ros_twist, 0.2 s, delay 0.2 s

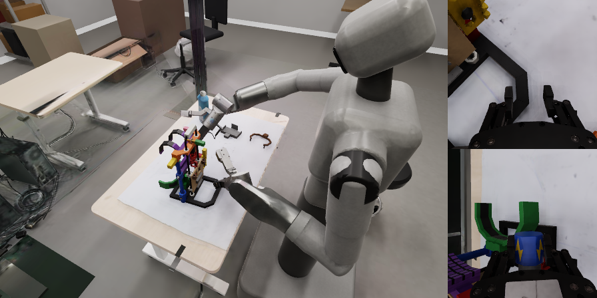R 567 1 109, 36 67 -65, 10 -72 -69, 32. L 388 39 42, 55 -45 -70, -64 -76 -1, 35. Camera 95 614 844, 32 -65 -69, -90 -44 0

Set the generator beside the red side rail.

right_twist: {linear: {x: 0.000, y: 0.000, z: 0.000}, angular: {x: 0.00, y: 0.00, z: 0.00}}
right_gripper: {position: 0.000}
left_twist: {linear: {x: -0.001, y: 0.001, z: -0.002}, angular: {x: 0.01, y: 0.00, z: 0.00}}
left_gripper: {position: 0.036}
